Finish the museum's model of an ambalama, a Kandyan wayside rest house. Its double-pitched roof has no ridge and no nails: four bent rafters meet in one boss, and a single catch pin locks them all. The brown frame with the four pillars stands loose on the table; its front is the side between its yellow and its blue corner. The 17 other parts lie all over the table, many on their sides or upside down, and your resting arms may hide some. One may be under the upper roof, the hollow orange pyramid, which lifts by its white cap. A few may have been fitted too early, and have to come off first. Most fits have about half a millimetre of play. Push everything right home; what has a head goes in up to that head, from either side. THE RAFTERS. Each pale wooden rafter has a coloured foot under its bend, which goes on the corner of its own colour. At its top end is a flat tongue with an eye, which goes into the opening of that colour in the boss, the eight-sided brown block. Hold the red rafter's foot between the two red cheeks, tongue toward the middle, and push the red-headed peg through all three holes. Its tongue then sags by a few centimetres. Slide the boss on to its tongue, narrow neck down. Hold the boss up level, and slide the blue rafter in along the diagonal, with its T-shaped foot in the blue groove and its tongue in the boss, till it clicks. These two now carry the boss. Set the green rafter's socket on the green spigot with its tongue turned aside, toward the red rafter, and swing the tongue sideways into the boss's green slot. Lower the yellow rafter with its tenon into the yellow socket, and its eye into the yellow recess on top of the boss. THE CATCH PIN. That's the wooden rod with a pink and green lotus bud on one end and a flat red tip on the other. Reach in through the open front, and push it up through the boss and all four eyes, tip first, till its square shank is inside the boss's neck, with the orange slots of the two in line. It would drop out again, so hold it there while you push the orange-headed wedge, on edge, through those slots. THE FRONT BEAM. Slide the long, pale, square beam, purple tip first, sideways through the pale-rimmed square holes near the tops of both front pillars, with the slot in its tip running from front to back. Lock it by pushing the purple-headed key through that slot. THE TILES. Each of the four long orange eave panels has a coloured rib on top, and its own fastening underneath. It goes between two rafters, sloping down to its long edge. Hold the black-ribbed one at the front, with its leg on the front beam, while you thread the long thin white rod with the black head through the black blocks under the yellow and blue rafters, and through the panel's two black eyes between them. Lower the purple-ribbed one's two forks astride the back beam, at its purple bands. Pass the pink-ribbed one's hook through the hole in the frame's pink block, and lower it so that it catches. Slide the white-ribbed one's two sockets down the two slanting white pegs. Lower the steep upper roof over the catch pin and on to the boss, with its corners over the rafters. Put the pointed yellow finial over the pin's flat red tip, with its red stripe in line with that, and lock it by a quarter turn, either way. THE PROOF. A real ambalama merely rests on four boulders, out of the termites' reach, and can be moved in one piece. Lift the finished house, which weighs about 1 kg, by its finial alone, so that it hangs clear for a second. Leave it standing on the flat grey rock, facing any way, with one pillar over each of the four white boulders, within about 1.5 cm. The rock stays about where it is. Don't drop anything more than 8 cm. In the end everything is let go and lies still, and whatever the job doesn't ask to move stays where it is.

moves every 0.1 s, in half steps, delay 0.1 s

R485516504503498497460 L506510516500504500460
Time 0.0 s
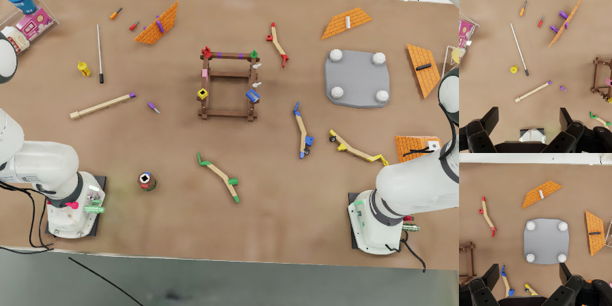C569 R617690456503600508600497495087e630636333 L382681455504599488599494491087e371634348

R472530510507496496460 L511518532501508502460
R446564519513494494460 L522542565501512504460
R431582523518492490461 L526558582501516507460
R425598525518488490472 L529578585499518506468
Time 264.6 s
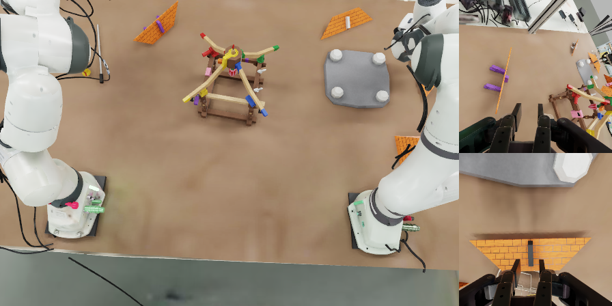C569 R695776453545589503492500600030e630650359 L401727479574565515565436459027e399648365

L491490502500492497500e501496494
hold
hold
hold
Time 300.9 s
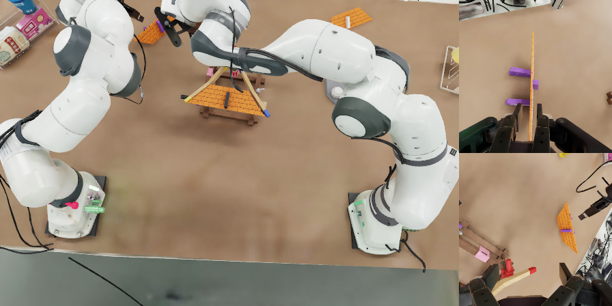C569 R469726439481591536449460576087e581663346 L416770494553582520574466441024e422677374

hold
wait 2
L517524504501502502500
L536548509
L536550512503500503500
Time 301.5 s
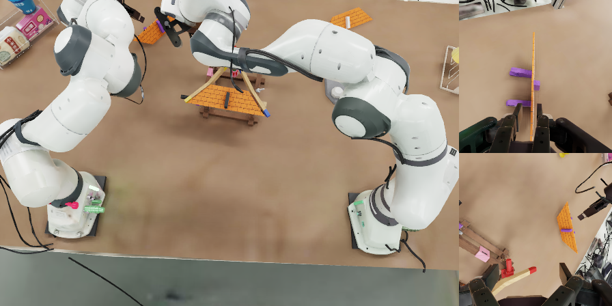C569 R469726439481591536449460576087e581663346 L417773494554582520573467441024e422678375

L527542514
L524532514
L520532512
L513528510
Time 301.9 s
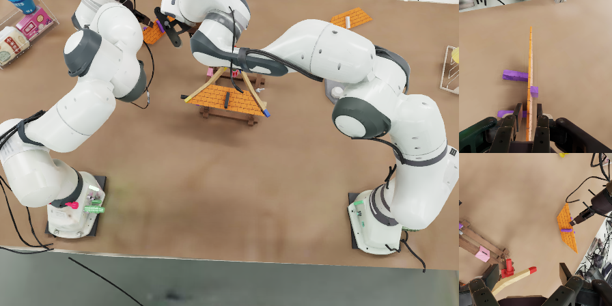C569 R469726439481591536449460576087e581663346 L424782496553582521574468440024e425684376

L504508505503498500475
L500500503501498502475
L500502500500500500479
L502500499500500500488
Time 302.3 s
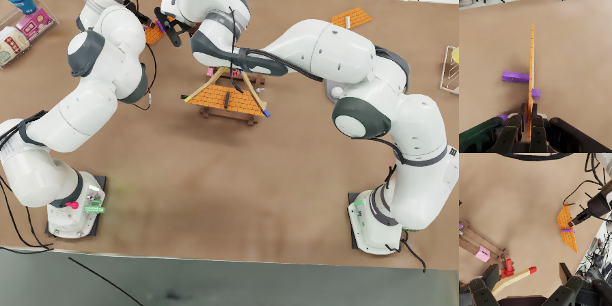C569 R469726439481591536449460576087e581663346 L425784497552582522574469441011e425686376

hold
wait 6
L499490498
L499482498
L499462498
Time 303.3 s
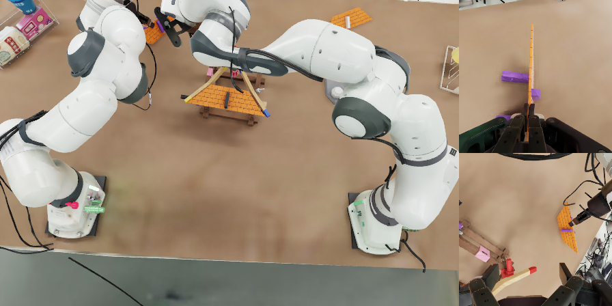C569 R469726439481591536449460576087e581663346 L425783497552582522574469441004e425685376

L500450497
L500438497
L500434497
L500462497
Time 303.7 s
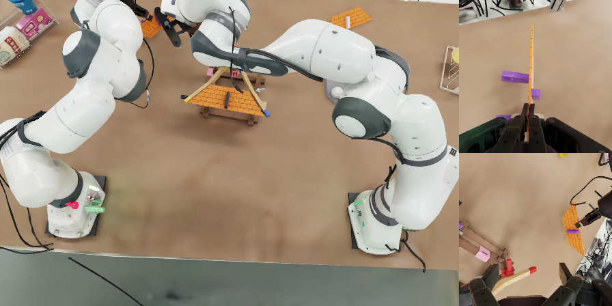C569 R469726439481591536449460576087e581663346 L425772497552582523574469440004e425681374

L500490497
L499510498
hold
hold
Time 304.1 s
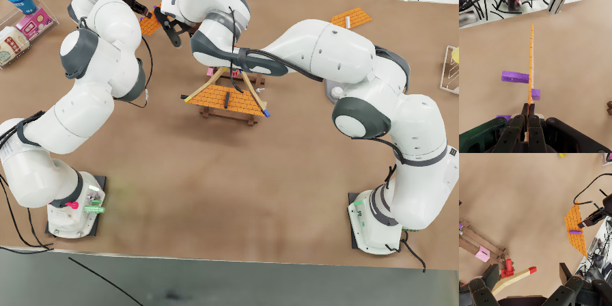C569 R469726439481591536449460576087e581663346 L425770497552582522574469441004e425679373

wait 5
R498508504 L507492484495504494496
R496514508 L515486467493510488496
R492526512 L526470437485518476496
R489530515 L535460414479522468496
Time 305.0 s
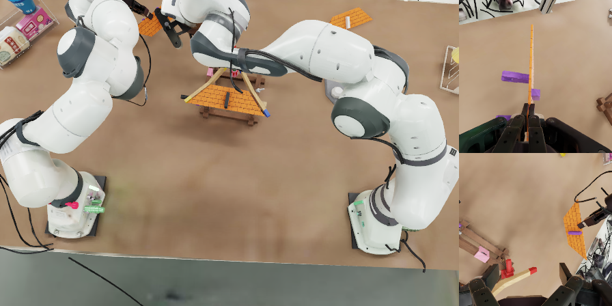C569 R469728439481591536449460576087e581664346 L428767492559579516569461438004e423677373

R492524512 L539456406476524465496
R493516511 L539458409476524465496
R497504505 L543462408476526465496
R497502503 L540460410476526465496
